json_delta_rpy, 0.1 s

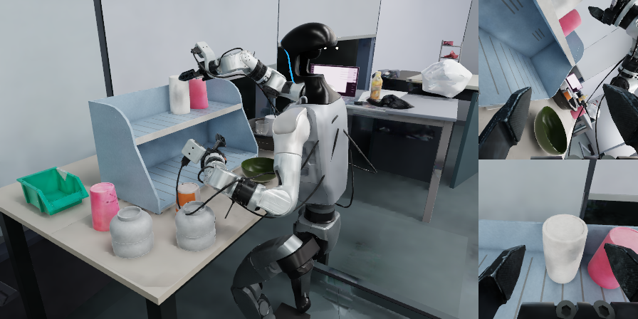R 456 -24 340, 96 2 -29, 3 -100 1, 83. L 247 136 172, 64 -76 12, -48 -27 84, 74. Camera -343 922 528, 49 -78 -37, -85 -53 0

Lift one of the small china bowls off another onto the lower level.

{"left": {"position": {"x": 0.0, "y": 10.7, "z": -0.4}, "rotation": {"roll": 2.2, "pitch": -0.2, "yaw": 0.8}, "grip": 0.89}}
